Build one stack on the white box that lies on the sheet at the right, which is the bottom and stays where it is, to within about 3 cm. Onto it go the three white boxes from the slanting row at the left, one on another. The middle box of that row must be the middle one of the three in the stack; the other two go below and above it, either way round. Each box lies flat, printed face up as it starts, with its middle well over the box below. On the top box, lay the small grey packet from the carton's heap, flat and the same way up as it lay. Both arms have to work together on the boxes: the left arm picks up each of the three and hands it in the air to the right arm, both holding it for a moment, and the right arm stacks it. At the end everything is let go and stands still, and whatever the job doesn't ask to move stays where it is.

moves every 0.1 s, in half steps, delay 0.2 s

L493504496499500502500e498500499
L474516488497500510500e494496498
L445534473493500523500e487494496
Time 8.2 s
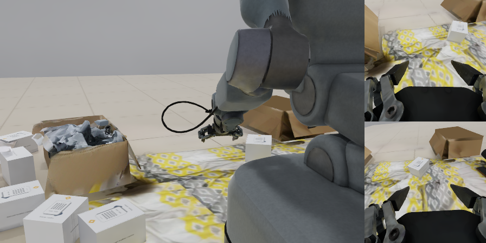C515 R628585546473555579595500532101e683511409 L531590520498561579600496506102e535510376

L418546459492500533500e481490494
L399552447490500541500e475486493
L380554435490502549500e471482493
L369546430490506555500e464480494
L358540422488510561500e461478492
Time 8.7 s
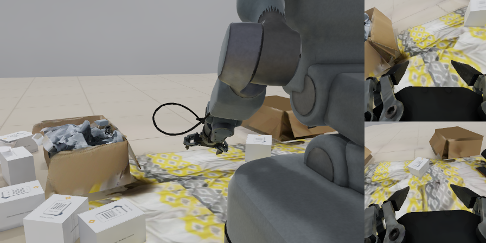C515 R628585546473555579595500532101e683511409 L513599512481562576597524504102e531508375

L360524423489516564500e458476494
L366512425491522566500e456472495
L378502426491528564500e453470496
L394494429490534562500e452468498
L410490430491540558500e450466500
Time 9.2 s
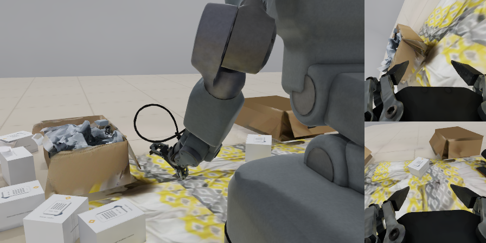C515 R628585546473555579595500532101e683511409 L479603495460549578567573489102e520502374

L431492429491544552500e449466504
L447498426489548545500e451466504
L461502420485550537500e452466507
L467506413483550530500e452466509
L476510405483550522500e453468511
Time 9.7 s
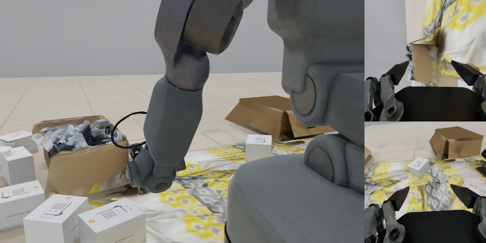C515 R628585546473555579595500532101e683511409 L463600479476537590516593466102e507494375

L478510399481546515500e456470514
L476512393476542510500e459470513
L476508393475536505500e462472514
L473502396477530501500e464474514
L475498401477526499500e469478514
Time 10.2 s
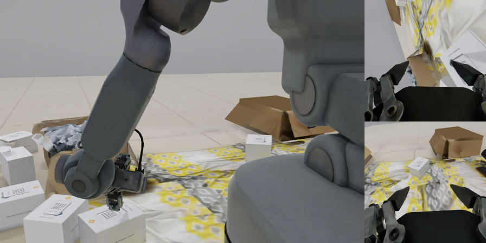C515 R628585546473555579595500532101e683511409 L460602455510550586483586452102e496486378

L472494410478522498500e473480515
L475492424482516497500e478484512
L476492439486510498500e483486509
L483494453488506498500e488488507
L487494473492504500500e493492504
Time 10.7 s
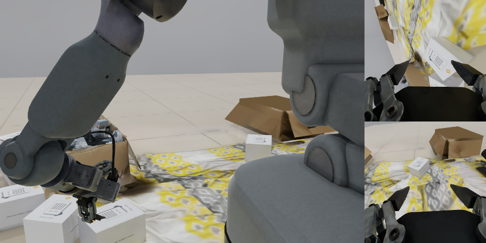C515 R628585546473555579595500532101e683511409 L456601433529563572474577442102e489481381

L492496491e498496501
L496498499
hold
hold
hold
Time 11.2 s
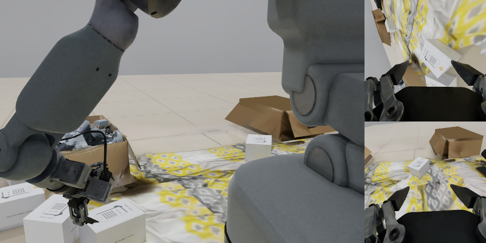C515 R628585546473555579595500532101e684511410 L454601428531567568473574439102e488480382

R478496504491494510500 L505514512500500500460
R457492506479488521500 L513528525500500500460
R449482516479484523500 L520534531500500500460
R451480517481484523500e533530556 L524534530501500498460e493514510
R451482517481486523500e536528563 L524534532502500499460e490514514
R452486515479486523500 L525538528500502500460
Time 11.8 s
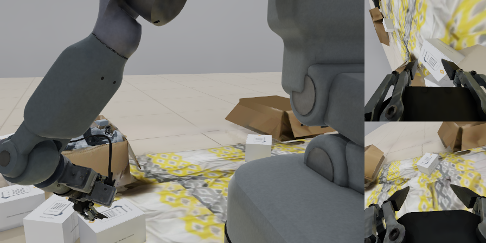C515 R619584546458561567590519539101e687515416 L456606432530567568473574439054e488483382

R450488514479484523500 L522536525500500500469
R454488515479486523500e535526579 L518532524501500498483
R454488515479486523500e541520587 L512532516e493520517
R453494511477484520500 L506530508e490520518
R451492510477484522500 L504526499
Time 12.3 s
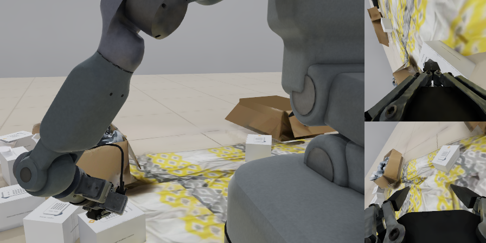C515 R606580548436561547577547543101e695522434 L460614439531566568473575439000e488488385

R455496512477484520500e558486615 L502522499
R455498512477484520500e547484616 L502518494
R455498512477486522500 L501516490
R451496510477486522500 L500518485
R451496510477486522500e511486610 L501520484e494510513
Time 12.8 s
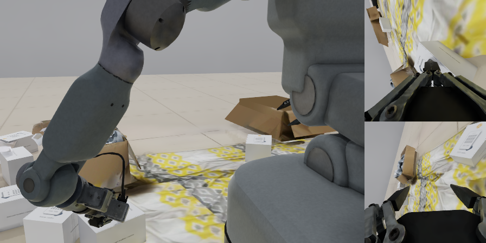C515 R592577550418552524558571540101e706521461 L461619440531566568473575440000e487493388

R449496510477486522500e502488607 L504518478e494500507
R447498509477488522500 L508516473495502503500
R441494508479490523500 L512514468493502502500
R438494506479492523500e468508572 L515514463492500500500
R435492501481496523500e464514556 L518516460492500500500
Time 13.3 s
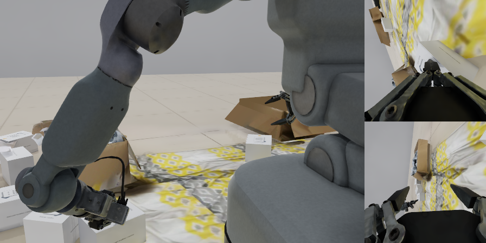C515 R578573552406535504535590528101e705521484 L461619439531564570473577442000e486494390

R435494501484500520500 L520516460494500500500
R434492497484504518500 L523516459494500500500
R434488497484506518500 L523518459492500500500
R435488493487510515500e472514517 L522520461492502500500
R436490491490512514500e478508517 L522520461492502500500
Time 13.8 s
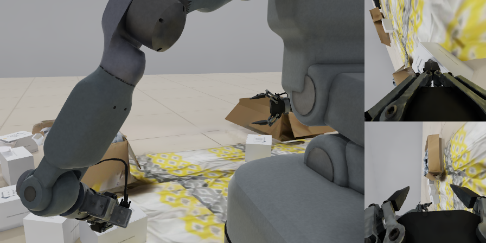C515 R561569552401516499515598513101e695526493 L463619436530564571473577442000e487493388

R436492483493512510500 L525522457492500500500
R432488484493516510500 L528524456490500499500
R433488478493520510500 L527526458490502499500e502500499
R435484481495522509500e469526470 L523528463492502500500
R435484479496524507500e467526463 L523530463490502499500
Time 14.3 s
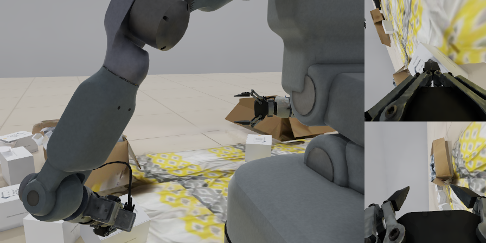C515 R544567551401505512506600504101e687532492 L465619433530564571473577442000e489493387

R434484476496524505500 L520532466491502502500
R434484470497526503500 L521534471491502502500
R435484472499530502500 L520532475493500502500
R461488478499516502500 L510526488
R488496486 L509514497
